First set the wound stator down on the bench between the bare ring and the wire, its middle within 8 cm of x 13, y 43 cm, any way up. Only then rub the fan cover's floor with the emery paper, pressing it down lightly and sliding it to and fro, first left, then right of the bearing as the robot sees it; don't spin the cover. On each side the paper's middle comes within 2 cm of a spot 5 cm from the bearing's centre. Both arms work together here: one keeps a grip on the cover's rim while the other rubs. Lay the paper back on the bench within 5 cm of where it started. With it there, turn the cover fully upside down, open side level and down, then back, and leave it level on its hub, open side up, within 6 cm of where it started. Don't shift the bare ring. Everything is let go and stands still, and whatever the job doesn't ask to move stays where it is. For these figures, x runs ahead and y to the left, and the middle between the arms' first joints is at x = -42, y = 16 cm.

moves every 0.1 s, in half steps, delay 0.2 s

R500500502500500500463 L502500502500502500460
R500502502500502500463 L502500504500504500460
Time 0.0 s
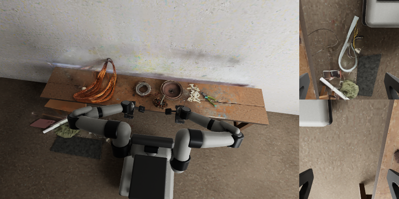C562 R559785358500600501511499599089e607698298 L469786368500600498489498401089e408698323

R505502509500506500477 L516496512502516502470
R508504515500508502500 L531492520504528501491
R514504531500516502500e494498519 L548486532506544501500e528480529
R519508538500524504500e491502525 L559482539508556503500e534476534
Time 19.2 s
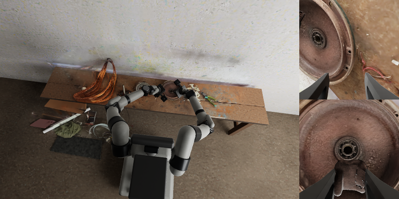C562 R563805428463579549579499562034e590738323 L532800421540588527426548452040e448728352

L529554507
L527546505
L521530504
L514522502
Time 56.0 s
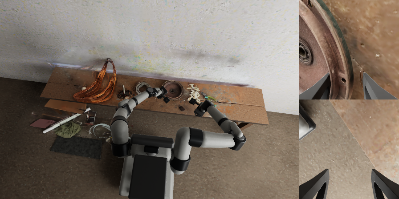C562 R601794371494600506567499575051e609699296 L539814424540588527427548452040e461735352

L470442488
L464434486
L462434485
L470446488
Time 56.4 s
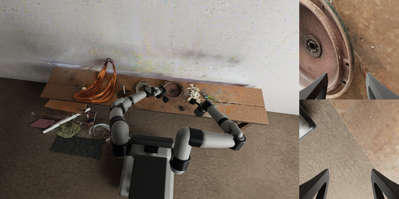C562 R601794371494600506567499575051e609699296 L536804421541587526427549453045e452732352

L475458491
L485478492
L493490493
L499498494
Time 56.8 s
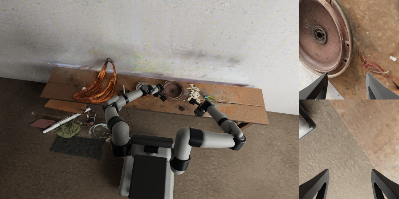C562 R601794371494600506567499575051e609699296 L530794419541587527427549453045e443726351

L503500494
L503500496
L501500496
L504498498
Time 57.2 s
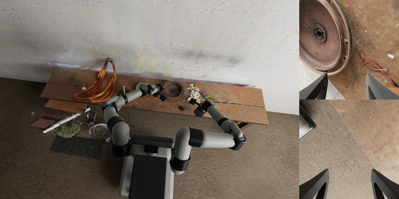C562 R601794371494600506567499575051e609699296 L530793419541587527427549453045e442725351

hold
hold
hold
hold
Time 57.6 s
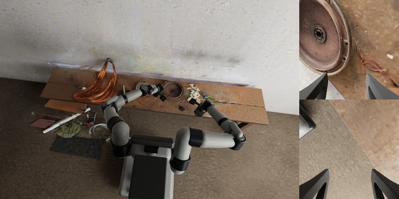C562 R601794371494600506567499575051e609699296 L530793419540587527427548452045e442725351

hold
hold
hold
hold
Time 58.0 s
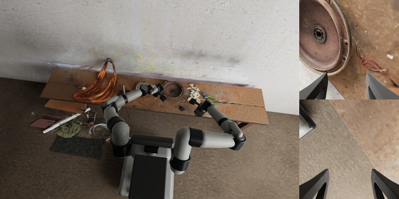C562 R601794371494600506567499575051e609699296 L530793419540587527427548452045e442725351

hold
hold
hold
hold
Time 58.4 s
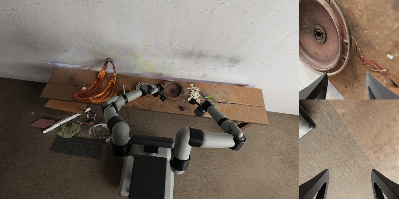C562 R601794371494600506567499575051e609699296 L530793419540587527427548452045e442725351

hold
hold
hold
hold
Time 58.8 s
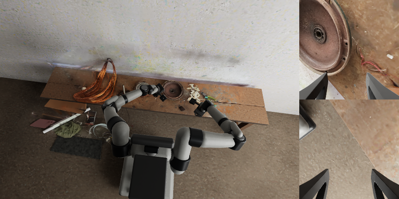C562 R601794371494600506567499575051e609699296 L530793419540587527427548452045e442725351

done
